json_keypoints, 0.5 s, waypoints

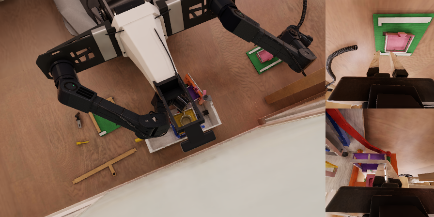R 102 102 100, -7 49 -87, -99 -16 -2, 4. L 87 639 74, 0 -1 -100, 4 -100 1, 23. Camera 328 -115 1494, -13 6 -99, 42 91 0
{"right": {"points": [110.0, 42.6, 203.9, 113.8, 103.9, 100.1, 90.2, 100.0, 99.7]}, "left": {"points": [87.0, 640.1, 194.1, 87.9, 618.1, 74.2, 86.3, 660.7, 74.0]}}

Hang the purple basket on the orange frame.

{"right": {"points": [110.8, 43.5, 198.8, 113.1, 104.6, 95.0, 93.4, 101.4, 94.6]}, "left": {"points": [86.8, 640.2, 194.1, 87.6, 618.8, 74.2, 86.1, 660.2, 74.0]}}
